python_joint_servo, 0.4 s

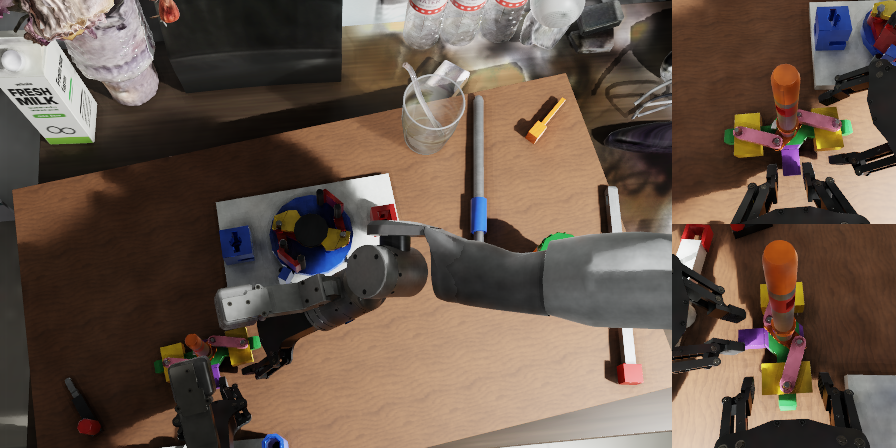R joints 64 27 -103 -86 49 17 23, 347 99 91, -3 71 -70, 100 2 -2, 61. L joints -7 52 69 -132 -67 7 75, 298 151 104, 71 2 -71, 1 -100 -1, 25. Camera 169 19 1042, 31 -7 -95, -23 -97 0
right.servo_j([1.110, 0.470, -1.791, -1.497, 0.855, 0.293, 0.402])
right.gripper.move(0.061)
left.servo_j([-0.120, 0.904, 1.199, -2.296, -1.173, 0.116, 1.301])
left.gripper.move(0.025)

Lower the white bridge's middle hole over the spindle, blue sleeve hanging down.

right.servo_j([1.191, 0.748, -1.767, -1.725, 0.895, 0.345, 0.411])
right.gripper.move(0.062)
left.servo_j([0.112, 1.364, 1.231, -2.339, -0.839, -0.337, 0.852])
left.gripper.move(0.040)
